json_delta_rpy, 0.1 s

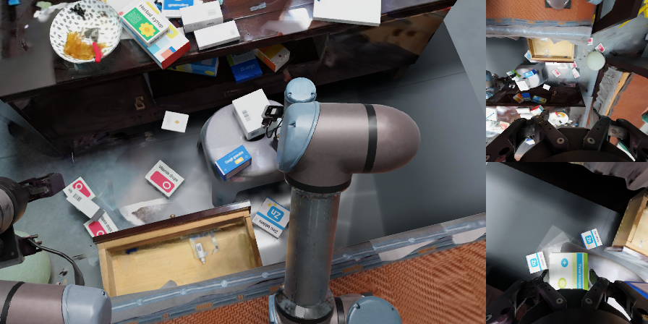R 544 -276 301, -5 -2 -100, -39 92 0, 88. L 378 308 887, 47 1 -88, 0 100 1, 88. Camera 67 2 1695, 31 -8 -95, -24 -97 0

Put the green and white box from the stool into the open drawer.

{"right": {"position": {"x": 0.0, "y": 0.0, "z": -1.3}}}
